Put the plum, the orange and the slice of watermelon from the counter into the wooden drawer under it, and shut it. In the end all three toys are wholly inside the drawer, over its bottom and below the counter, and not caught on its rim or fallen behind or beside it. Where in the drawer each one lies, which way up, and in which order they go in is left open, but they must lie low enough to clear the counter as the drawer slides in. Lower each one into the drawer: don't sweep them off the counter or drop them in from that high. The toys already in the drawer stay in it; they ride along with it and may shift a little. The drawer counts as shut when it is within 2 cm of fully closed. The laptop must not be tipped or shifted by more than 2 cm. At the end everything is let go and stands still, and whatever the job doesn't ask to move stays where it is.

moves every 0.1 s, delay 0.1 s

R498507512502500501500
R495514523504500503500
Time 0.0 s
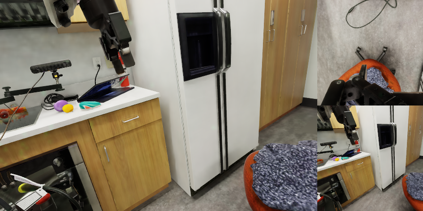C519 R482513346521597492447518583088e375425281

R493521536506499505500
R491525544508499506500
R491527548509500506500
R494520537507501505500
R494519537507501505500
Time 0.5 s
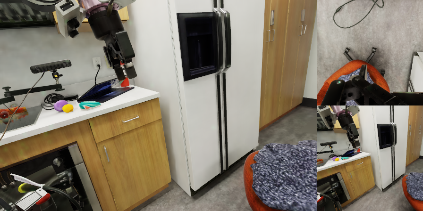C519 R479520357516599499444509583088e380424284

R494518539509501506500
R493519545510501507500
R495514537508501506500
R496515538509500507500
R497516541510500507500
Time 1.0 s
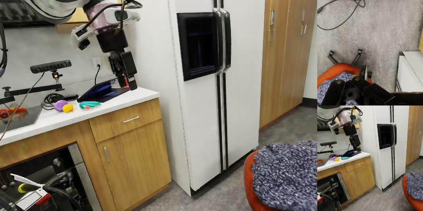C519 R475528369508599508445498583088e387423289

R497518545512499508500
R499514536509499506500
R499515537509499507500
R498516541511499508500
R497518546513498509500
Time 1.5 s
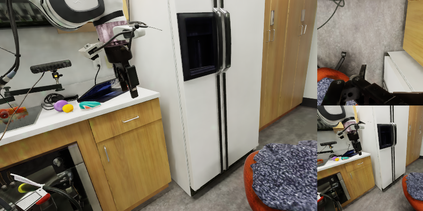C519 R472535381500598518445484582088e394422294

R500514537510499507500
R500516538509499507500
R500517541511499507500
R498519547513499508500
R500515537510499506500
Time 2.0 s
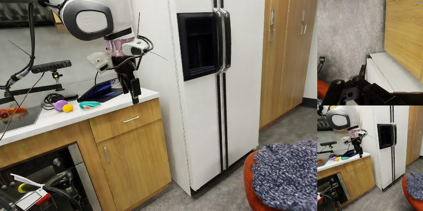C519 R468542394489594531447468579088e402423302

R501516538509499506500
R500517541511499507500
R499518547513499508500
R501515538510500505500
R501517539510500505500
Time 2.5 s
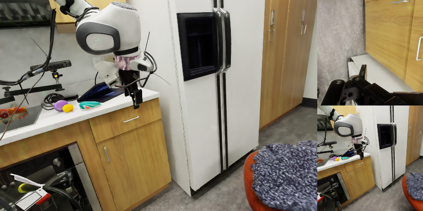C519 R465550406479588542451453573088e409425312

R500518543511500506500
R497519548512500507500
R499515539509499506500
R498517541510499506500
R497516544511499507500
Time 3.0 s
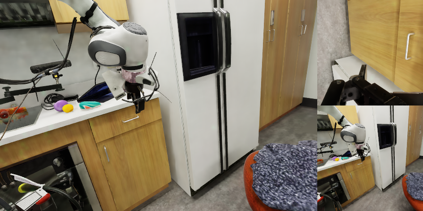C519 R463557418472581551455442568088e416430322

R495518549513499508500
R497513539510499507500
R498515540510500507500
R498516542511500507500
R496517547513500508500
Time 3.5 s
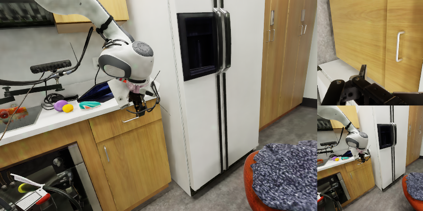C519 R459565430466573559460432561088e422436331

R498513539511500506500
R498515540510500506500
R498514541510500506500
R497513541510500506500
R498512539510500505500
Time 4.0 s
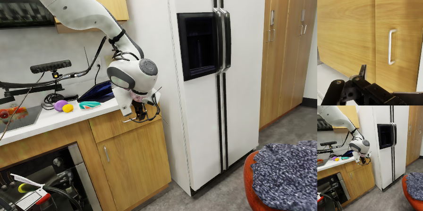C519 R456572442461564566465423554088e428444339

R500508529508501504500
R501505525507501503500
R501502523506501503500
R500500522506500503500
R499500520506500503500
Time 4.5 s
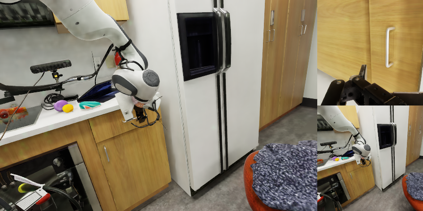C519 R454577450458560569469420551088e432450344

R500500519506501502500
R500501517506501502500
R500500517505501502500
R501500516505501502500
R502498515505501502500
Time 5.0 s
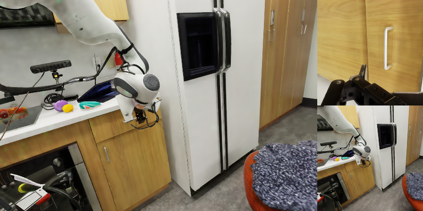C519 R452579454457557570470418549088e433453346

R502497513505501501500
R503496510504500501500
R503495509504500501500
R503494508504500501500
R503494508504500501500
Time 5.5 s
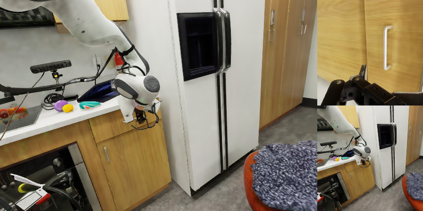C519 R452580455457556571471417548088e434454347

R503496506503501501500
R502498504
R500500502
hold
hold
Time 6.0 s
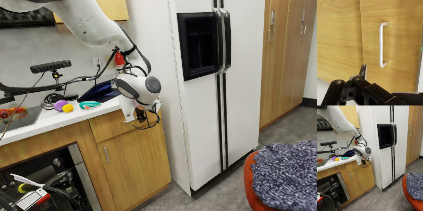C519 R453578457457554573472416546088e435455347

hold
hold
hold
R494509503500500500460
R488518505500499500460
R481528513500499500460
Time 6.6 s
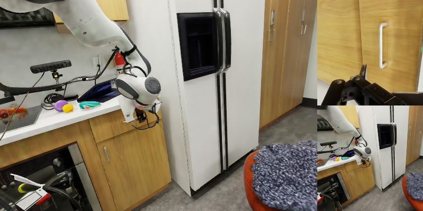C519 R452579457457553573472415545079e435456347

R479533518499499499461
R481533522499499499476
R489525518498499498487
R493520517
R496515516498501498500
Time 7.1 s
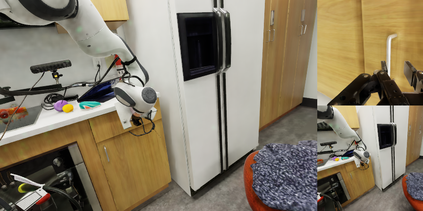C519 R444588462454552572473414544032e436462352

R496513515
R495512513
R497510509498501498500
R498510508498501498500
R498509508498501498500
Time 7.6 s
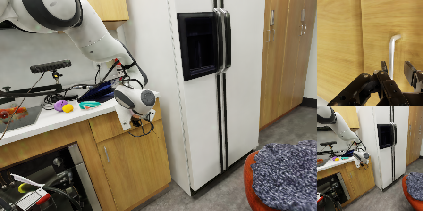C519 R442591466454551572472414543032e435466355

R498509508498501498500
R498509507498501498500
R498509507498501498500
R498509507498501498500
R498508505498501498468
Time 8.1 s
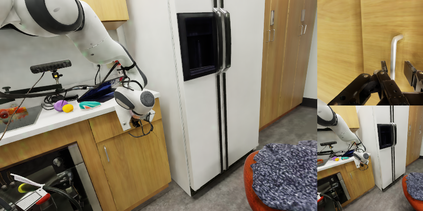C519 R441592468454551572472414543032e435468356

R499506504498501498468
R500505503498500498470
R500503503498500498485
R500502503499500498489
R500502503499500498489
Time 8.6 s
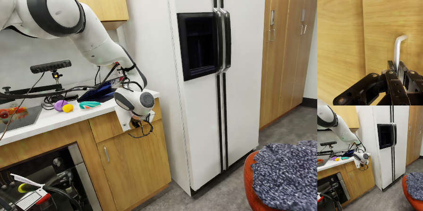C519 R441594469454552572472414544012e436469356

R500502503499500498489
R500502503
R500502503
R500502503
R500502503
R500502503
R499502503
R500502503
R500502503
R500502503
R500502503
R499502503
R500502503
R502502499
R504502495
R512502482
R520502469
R520502468
R527502456
R532502448497501497490
R536502441496501497490
R532502447496501497490
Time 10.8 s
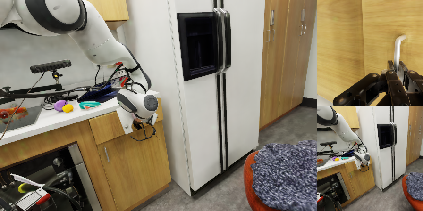C519 R445594463453549573473413541012e438468353

R533502445495501497490
R534502444495501497490
R535502442495500497490
R530502450495500497490
R532502448495500497490
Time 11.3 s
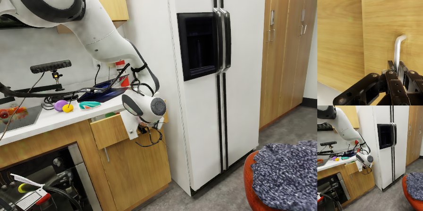C519 R453594449453549574473413541012e442464348

R533502446495501496490
R534502443495501496490
R530502450495501496490
R531502448495500497490
R532502446495500497490
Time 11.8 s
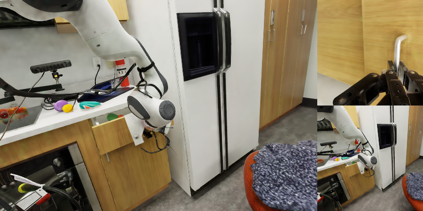C519 R461594437454549574473413541012e446462342

R534502443495500497490
R529502451495501497490
R530502449495501496490
R531502448495501496490
R531502447495501497490
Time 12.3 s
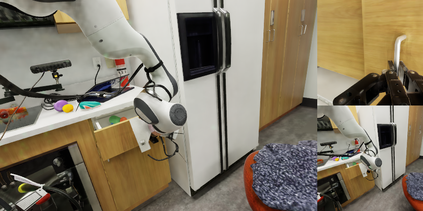C519 R469594424453549574473413541012e449461337

R529502452495501497490
R527502455495501497490
R524502460495501497490
R521502464495501497490
R519502468495500497490
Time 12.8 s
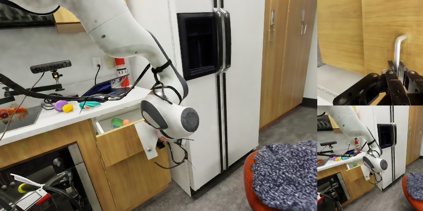C519 R476594413454549574473413541012e451460333

R517502471495500497490
R516502473495500497490
R514502476495500497490
R514502477495500497490
R514502477495500497490
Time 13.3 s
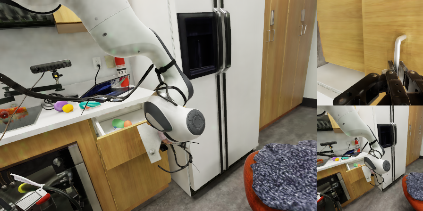C519 R479594409454549574473413541012e453460331

R514502476495500497490
R514502477495500497490
R513502478495500497490
R511502480495500497490
R510502482495500497490
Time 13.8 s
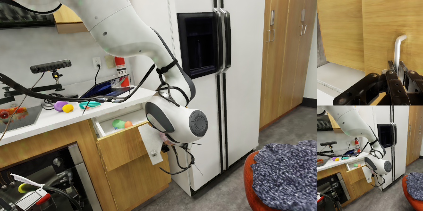C519 R481594407454549574473413541012e453460330

R510502483495500497490
R509502484495500497490
R509502484495500497490
R509502484495500497490
R509502484495500497490
R509502484495500497519
R509502484495500497519
R509502484495500497519
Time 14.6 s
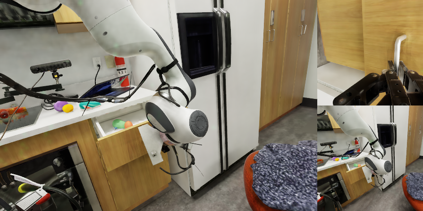C519 R481594406454550574473413542016e453460330

R506500486496500498509
R500498491497499499500
R498498494
R497499495
R496500496
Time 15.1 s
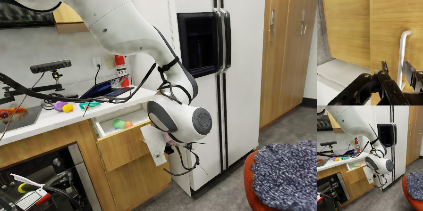C519 R484595404456553573470415544031e453459329

R495501497
R495501498
R495501499
R502493490
R509485481499500500500
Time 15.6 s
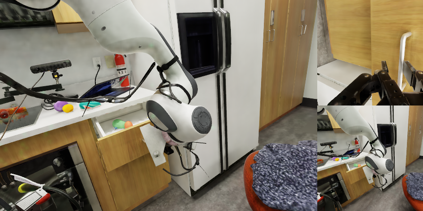C519 R484594402456554572471416545031e452458329

R511465478493504498540
R510445481488508497540
R499433494483511496540
R487428506481512494540
R473435518479512493532
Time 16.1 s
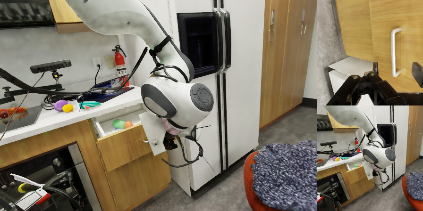C519 R489583395463564567473424558061e444448325

R464445524479512493520
R459457527479512494508
R459465528480513494500
R461472528482512494500
R462475528484512494500
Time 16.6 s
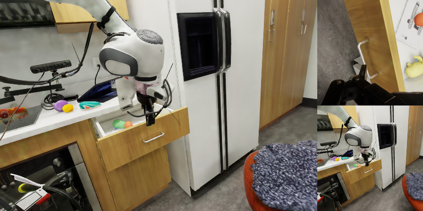C519 R476565403480585549477447582088e420431321

R469480524487510495500
R469481523489509495500
R470482521490509496500
R472483521492508496500
R474484519493507497500
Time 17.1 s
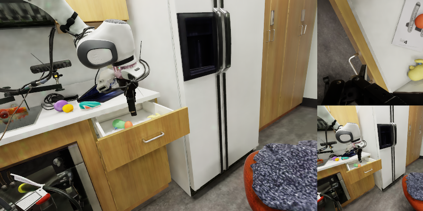C519 R464558411493594534485465592088e410427318

R478486516495505498500
R482488513496504499500
R486490510497503500500
R488491508497502500500
R489492507498502501500
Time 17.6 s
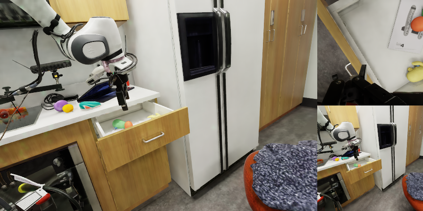C519 R456554415499596529490471595088e407426316

R489492507498502501500
R488492507497501501500
R488492506497501501500
R489492506497501502500
R492493505
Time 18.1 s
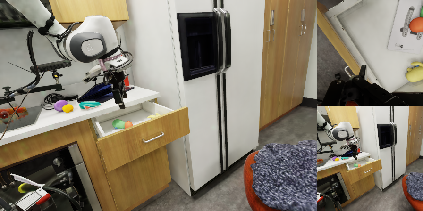C519 R454553417501596527492473596088e406426316

R495495504
R496495504
R497496504
R498496505
R499496505
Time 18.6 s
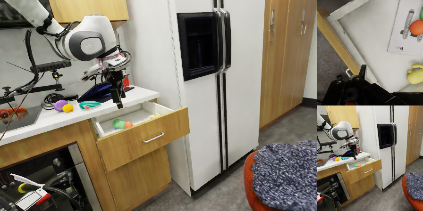C519 R452552417500597526493474596088e405425315

R501498504
R501500503
R501501501
R501502500
R501503500
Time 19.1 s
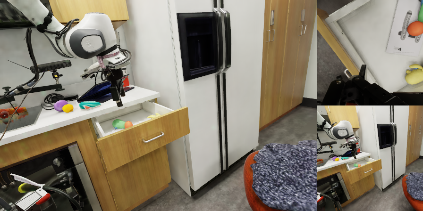C519 R452551418499597525493475596088e405425315

R501503500
R501503500
R501503500
R501502500
R501502500
R501502500
R501501501
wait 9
R495492509499500500500
R490483518497500501500
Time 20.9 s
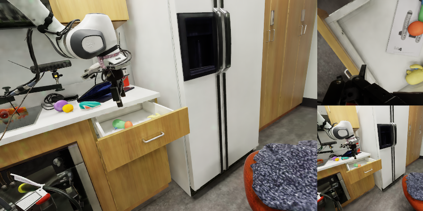C519 R452551418499597525493475597088e405426316

R477471532493500505500
R467462542490500508500
R463464543489499509500
R463470540489499509500
R465479535489499508500
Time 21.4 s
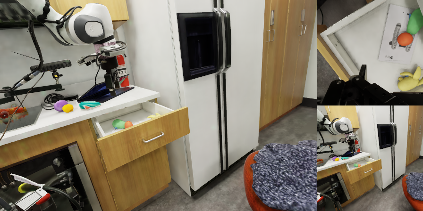C519 R442539429493598516494483598088e405426319

R475488525491499506500
R473490523491498506500
R469490522491498506500
R462487524490498506500
R468488521492498505500
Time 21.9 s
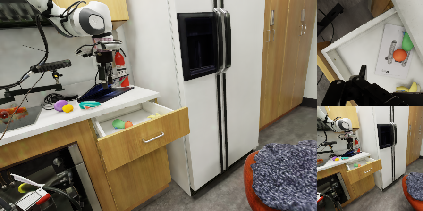C519 R431534437486599505493494600088e407430327

R466489521493498504500
R464491520493498504500
R458490521492498504500
R465492517494498503500
R463493518495498502500
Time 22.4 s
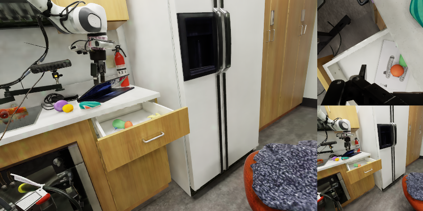C519 R418530444481598496492502600088e407433334

R461494517495498501500
R455494518495498501500
R463495514496498500500
R461496514497498499500
R459498514497499498500
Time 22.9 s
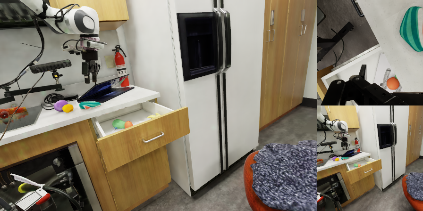C519 R405529449481598492491507599088e405436340

R454498514498499498500
R461498511
R460500510499499497500
R459502511500499496500
R454503512501499495500
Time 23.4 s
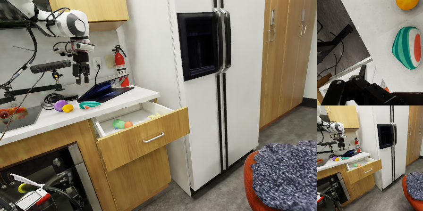C519 R391529453484598491492508599088e401438343

R461503511502499496500
R460505512503499495500
R459507512504499494500
R454509513504499494500
R461508509503499495500
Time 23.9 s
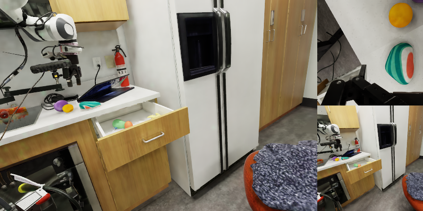C519 R377531456491599493492506600088e397439345

R460512508503499495500
R463514508504499495500
R463515508504500495500
R465515506503499496500
R474511504502499497500
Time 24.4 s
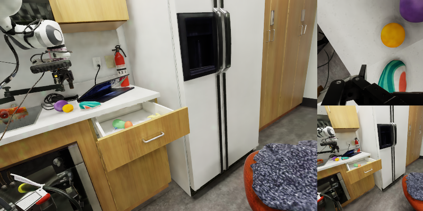C519 R364536459497600498493502600088e392441348

R480511503
R485510503
R487510502502499499500
R487510502
R487510501
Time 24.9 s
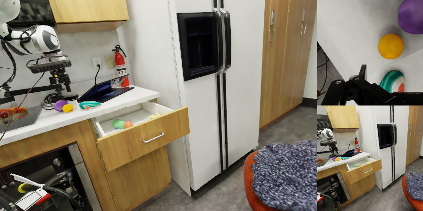C519 R359540460500600499493501600088e389443349

R487509499
R488509499501499498500
R488509499
R489507498
R491504498
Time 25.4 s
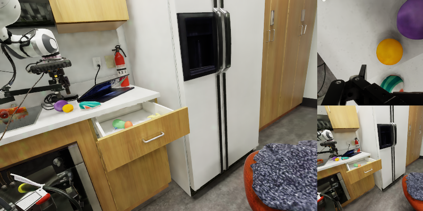C519 R356543461501600500493500600088e388444351

R493502498
R494501498
R495500498
R495500498
R495500498
R497501498
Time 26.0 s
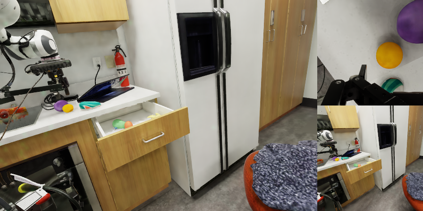C519 R355544461501600500492500600088e388444351

R500501498
R502500498
R502500498
R501499498
R500499498
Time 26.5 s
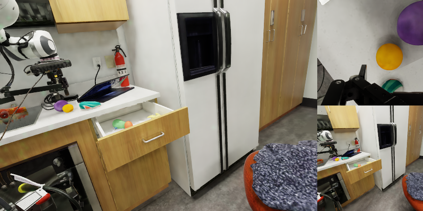C519 R354544461502600500492500600088e387444351

R500498498
R500498498
R500498498
R500498498
R500498498
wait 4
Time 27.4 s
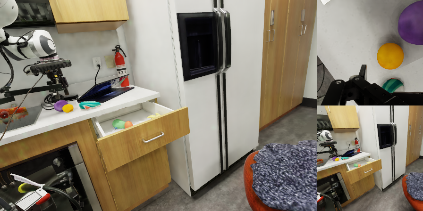C519 R354544460502600501492500600088e387444350

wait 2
R500514502
R501527503
R501527503
R501532504
R501531505
